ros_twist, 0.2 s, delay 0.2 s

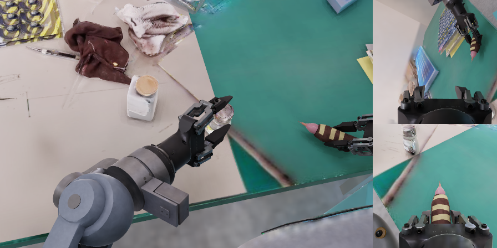R 346 -298 39, 40 51 -76, 78 -62 -1, 38. L 361 -30 200, 51 -82 -26, -46 -1 -89, 59. Camera 38 199 852, 43 -21 -88, -23 -97 12

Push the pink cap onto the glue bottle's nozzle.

right_twist: {linear: {x: 0.000, y: 0.000, z: -0.003}, angular: {x: 0.00, y: 0.00, z: 0.00}}
right_gripper: {position: 0.000}
left_twist: {linear: {x: 0.000, y: 0.000, z: 0.000}, angular: {x: 0.00, y: 0.00, z: 0.00}}
left_gripper: {position: 0.060}
